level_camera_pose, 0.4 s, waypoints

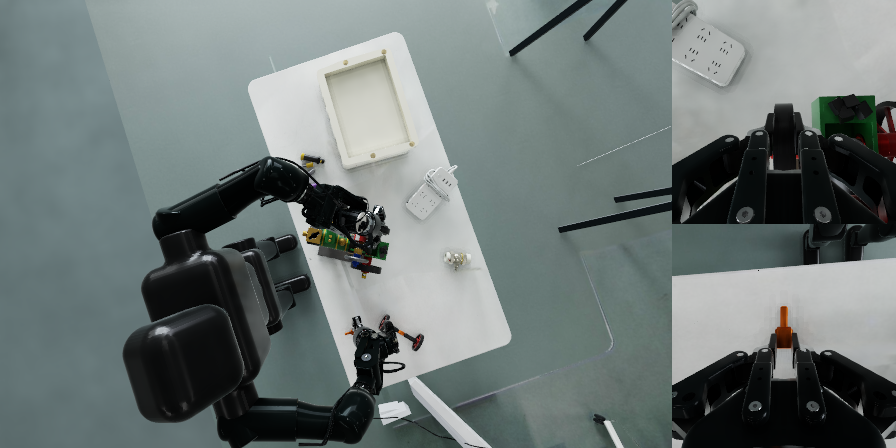R 71 1379 -321, -17 98 -5, -26 1 97, 18. L 152 1253 31, 45 89 -10, -24 1 -97, 21. Camera 1414, 0 100 4, 100 0 0
R518845170483598495474501597018 L538813258545589490476501403021

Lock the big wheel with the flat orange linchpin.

R520830181510596527452481586000 L538813257545589489476500403000
